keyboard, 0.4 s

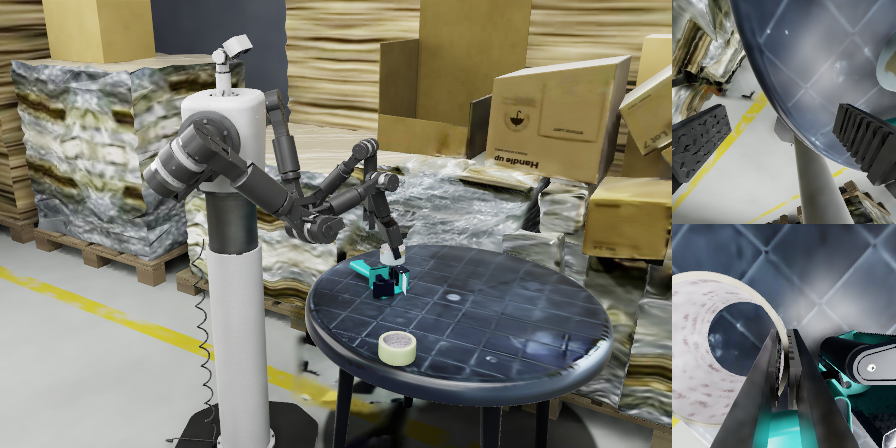R 204 796 1875, 30 95 9, 24 1 -97, 5. L 121 746 2063, 0 100 1, 18 1 -98, 80. Camera 877, 0 34 94, 100 0 0

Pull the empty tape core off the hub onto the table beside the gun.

R> d2 f31 s2 x5 L> a1
